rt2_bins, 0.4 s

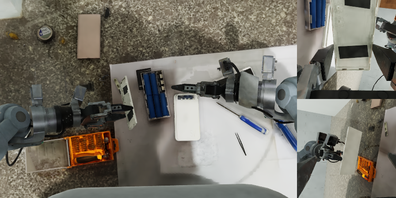R 365 -72 185, 16 95 -27, 19 -30 -93, 101. L 315 60 141, 14 -92 -36, 18 -33 93, 56. Camera 105 7 1191, 23 -1 -97, -3 -100 0

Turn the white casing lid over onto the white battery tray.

0 133 165 124 164 151 143 0 138 131 146 83 105 109 218
